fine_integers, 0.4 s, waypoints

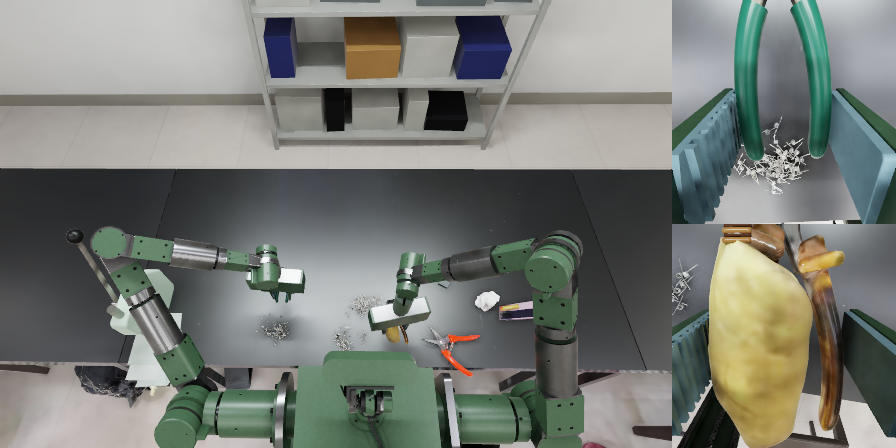R 255 -99 82, 1 0 -100, 22 -98 0, 58. L 349 235 82, 1 1 -100, -6 -100 -1, 41. Camera -89 38 1206, 52 3 -85, 2 -100 -2
25462,-9867,8153,-31217,-3421,-116,5783,34852,23537,8233,-31328,993,-125,4069

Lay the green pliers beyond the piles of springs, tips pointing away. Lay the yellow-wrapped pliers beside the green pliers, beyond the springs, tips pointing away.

30004,-5396,8334,-31225,-2962,-136,1663,42693,26396,5152,-31394,-483,-42,0
